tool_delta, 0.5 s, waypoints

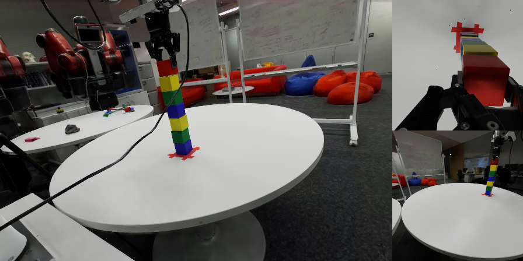R -98 -12 694, 0 100 -1, -86 1 51, 50. Camera 319, -6 32 94, 98 17 0

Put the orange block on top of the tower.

R500501497500500499460
